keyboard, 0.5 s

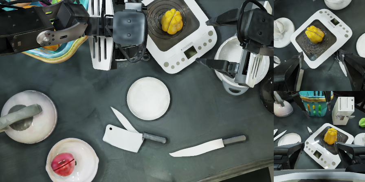R 126 605 132, -81 54 22, 26 0 96, 68. L -7 604 164, 67 72 17, -1 25 -97, 68. Camera 730, -2 100 6, 100 2 0

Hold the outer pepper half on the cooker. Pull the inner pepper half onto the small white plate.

R> d5 f22 w22 i1 e6 j2 L> d13 f16 w35 k6 e11 j7
